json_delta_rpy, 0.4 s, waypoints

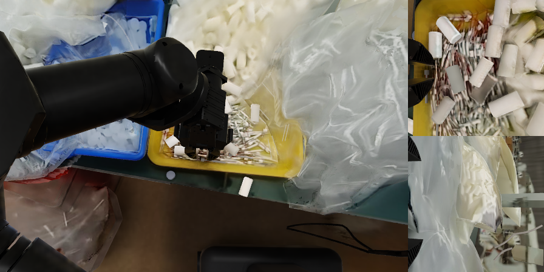R 364 -437 246, 89 37 -27, 38 -92 -1, 94. L 307 241 48, -16 1 -99, -8 -100 0, 17. Camera 175 241 780, 22 0 -97, 2 -100 1

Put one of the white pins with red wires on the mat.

{"left": {"position": {"x": -1.1, "y": -0.9, "z": -12.1}, "rotation": {"roll": 0.0, "pitch": -0.1, "yaw": -0.1}, "grip": 0.17}}
